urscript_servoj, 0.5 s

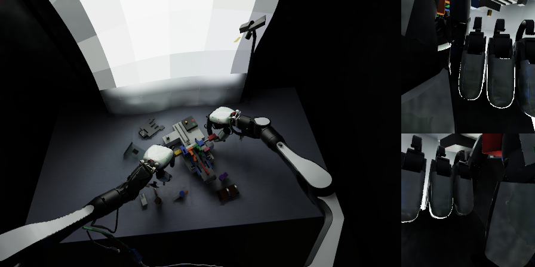R joints -28 -87 114 -73 32 29, 548 -91 80, -46 77 -44, -86 -50 2, 18, tips 51 95 64, 57 54 70, 21 75 0, 32 74 -16, 44 72 -32. L joints 33 -55 51 -60 -20 106, 412 96 103, -19 -64 -74, 96 -28 0, 29, tips 37 -100 68, 39 -49 74, 15 -76 5, 30 -74 -7, 46 -73 -20. Camera 135 9 953, 45 -5 -89, -11 -99 0
servoj([-0.4811, -1.5117, 1.9851, -1.2746, 0.5670, 0.5050]) # right
rq_move(207) # right
set_thumb([0.051, 0.095, 0.064]) # right
set_index([0.057, 0.054, 0.070]) # right
set_middle([0.021, 0.075, 0.000]) # right
set_ring([0.032, 0.074, -0.016]) # right
set_little([0.044, 0.072, -0.032]) # right
servoj([0.5717, -0.9645, 0.8860, -1.0453, -0.3514, 1.8569]) # left
rq_move(178) # left
set_thumb([0.037, -0.100, 0.068]) # left
set_index([0.039, -0.049, 0.074]) # left
set_middle([0.015, -0.076, 0.005]) # left
set_ring([0.030, -0.074, -0.007]) # left
set_little([0.046, -0.073, -0.020]) # left

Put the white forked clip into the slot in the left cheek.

servoj([-0.4879, -1.5133, 1.9968, -1.2539, 0.5796, 0.4942]) # right
rq_move(225) # right
set_thumb([0.051, 0.096, 0.064]) # right
servoj([0.6808, -0.8957, 0.9628, 0.0929, -0.2785, 0.8515]) # left
rq_move(159) # left
set_middle([0.016, -0.076, 0.005]) # left
